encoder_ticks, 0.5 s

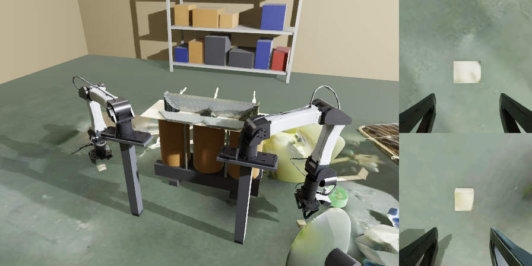R joints -56 173 75 6 -1 10, 170 -501 88, 0 3 -100, -91 -40 -1, 57. L joints 59 181 84 34 3 5, 230 609 82, 28 36 -89, 80 -61 1, 71. Camera -820 -340 986, 83 28 -49, 32 -95 0
1409,4017,2904,2121,2040,2161,57,2714,4104,3005,2430,2082,2105,71

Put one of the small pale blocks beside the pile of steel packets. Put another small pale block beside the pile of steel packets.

1408,4019,2906,2121,2043,2162,57,2718,4109,3011,2429,2079,2102,71
